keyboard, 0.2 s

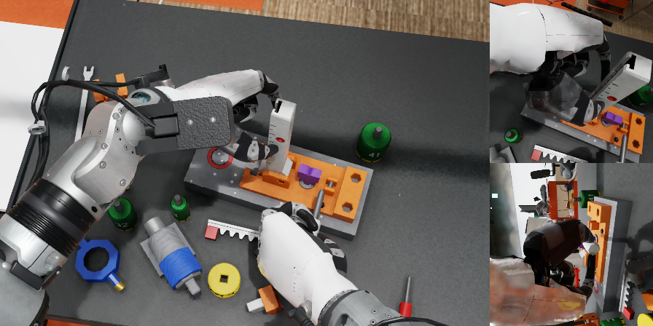R 76 693 214, 33 68 65, -94 18 29, 16, tips 11 87 182, 0 119 180, -11 82 116, -28 85 117, -46 87 119. L 39 633 313, 66 72 -22, -30 -2 -95, 21, tips 6 -83 183, -4 -122 179, -16 -84 118, -33 -83 117, -51 -87 118. Camera 765, 0 91 41, 100 0 0

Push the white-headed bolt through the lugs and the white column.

R> a19 f4 k2 l4 x16 L> x21
